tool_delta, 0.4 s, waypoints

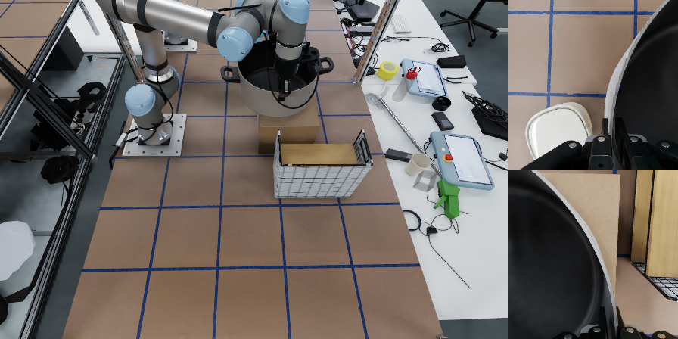R 103 659 693, -1 100 1, 5 1 -100, 9. L 90 659 987, 23 97 1, 5 0 -100, 9. Camera 985, 1 86 51, 100 -1 0

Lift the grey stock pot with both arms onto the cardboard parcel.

R525524496499501500491 L524522501500501500491
